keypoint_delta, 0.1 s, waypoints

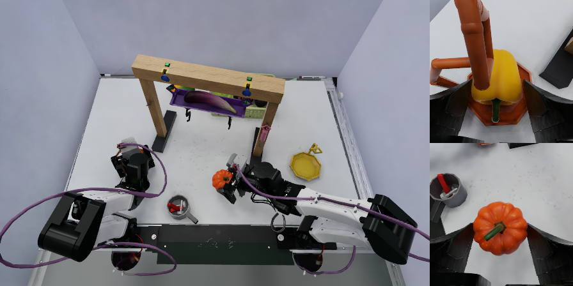R 45 843 345, -82 38 42, 46 1 89, 81. L -305 898 458, -41 34 85, 90 3 43, 80. Camera 944, 1 86 51, 100 -1 0

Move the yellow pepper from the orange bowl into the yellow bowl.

R500500500519501536481500463 L499504500497495500505497505
